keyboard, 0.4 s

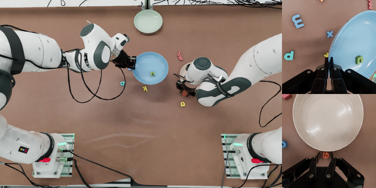R 245 1031 362, 0 100 -1, 86 0 -51, 44. L -62 888 462, 46 89 0, 89 -46 -1, 6. Camera 1044, -2 94 33, 100 2 0

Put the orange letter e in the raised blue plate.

R> d1 x40 L> x5
